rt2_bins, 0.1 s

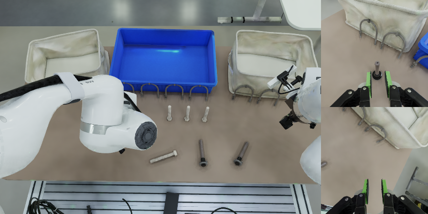R 362 -384 180, 40 -23 -89, 47 -78 41, 27. L 421 233 84, 56 55 -62, 71 -71 1, 27. Camera -1 0 853, 49 3 -87, 2 -100 -2

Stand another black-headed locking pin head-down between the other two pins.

0 127 136 124 128 133 123 176 125 132 139 128 128 128 177
